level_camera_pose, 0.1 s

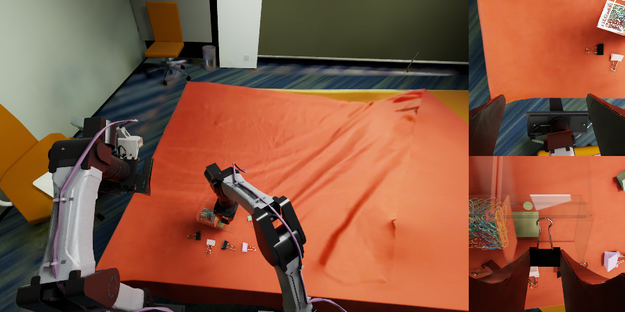R -29 768 404, 7 99 15, 94 -1 -34, 30. L -296 524 367, 3 89 46, 100 -1 -5, 87. Camera 823, 0 72 70, 100 -1 0
R493692351507599515594499466030 L426631342503589546600499495087

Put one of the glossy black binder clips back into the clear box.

R493694351507599514594498466000
